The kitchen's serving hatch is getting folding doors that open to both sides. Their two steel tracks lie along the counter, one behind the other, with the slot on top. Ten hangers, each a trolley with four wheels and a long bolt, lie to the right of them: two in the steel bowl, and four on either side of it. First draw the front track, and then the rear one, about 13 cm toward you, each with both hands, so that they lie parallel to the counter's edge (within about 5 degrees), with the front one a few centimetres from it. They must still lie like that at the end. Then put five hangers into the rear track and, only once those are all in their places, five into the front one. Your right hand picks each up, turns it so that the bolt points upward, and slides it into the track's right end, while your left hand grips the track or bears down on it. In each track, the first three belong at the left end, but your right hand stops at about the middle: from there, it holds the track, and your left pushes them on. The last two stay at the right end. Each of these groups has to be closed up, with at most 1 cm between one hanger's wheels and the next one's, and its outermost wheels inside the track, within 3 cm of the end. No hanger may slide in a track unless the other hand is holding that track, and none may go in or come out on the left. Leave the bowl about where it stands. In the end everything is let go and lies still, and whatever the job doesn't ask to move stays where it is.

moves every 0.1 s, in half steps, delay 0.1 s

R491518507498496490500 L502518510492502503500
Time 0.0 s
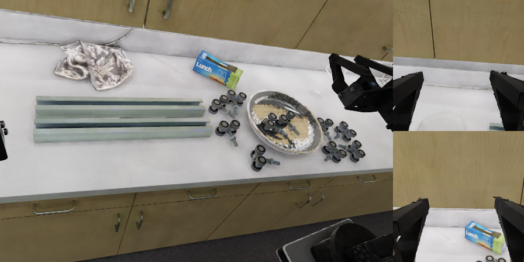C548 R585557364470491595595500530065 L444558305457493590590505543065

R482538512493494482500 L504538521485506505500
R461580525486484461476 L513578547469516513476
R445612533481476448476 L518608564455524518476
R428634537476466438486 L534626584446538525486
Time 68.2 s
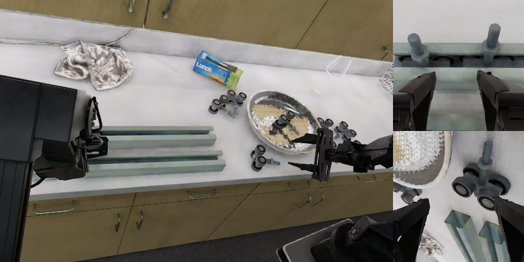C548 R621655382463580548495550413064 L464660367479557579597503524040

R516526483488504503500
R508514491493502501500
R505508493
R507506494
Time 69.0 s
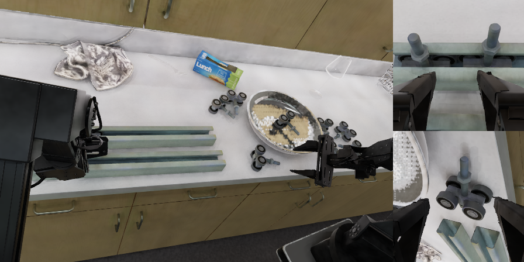C548 R624659379462583542492542410064 L464660367479557579597503524040

hold
hold
hold
R493512501503500499460
R490522509504500500460
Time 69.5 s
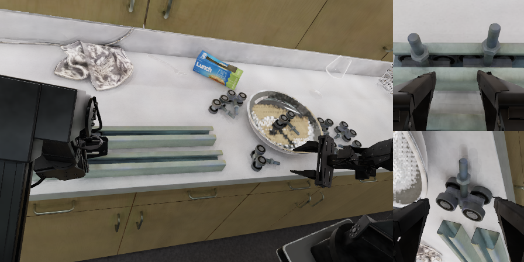C548 R625659379463583542491542410057 L464660367479557579597503524040

R484542517508500497472
R476554525512500497491
R474558530510500496500
R475552533510502498500
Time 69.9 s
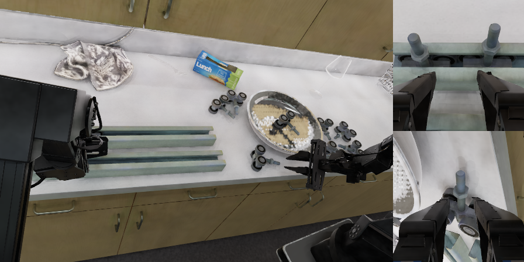C548 R622667381464581546492547412023 L464660367479557579597503524040

R480542531507502499500
R480534531
R486520522
R487512516
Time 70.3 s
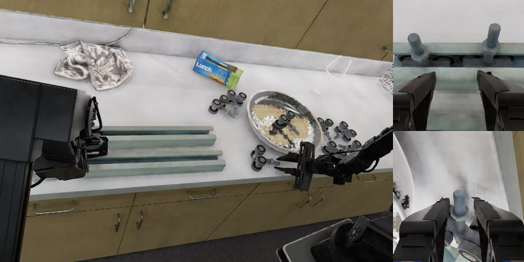C548 R620675385466580549491549413023 L464660367479557579597503524040

R493502510
R494498508
R495496507
R495496507
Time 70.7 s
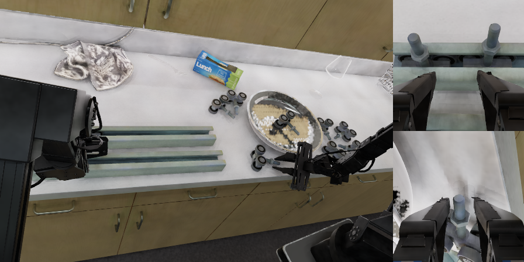C548 R619676386466580549491549413023 L464660367479557579597503524040

R495496507
R495498507
R495496507
R497498503
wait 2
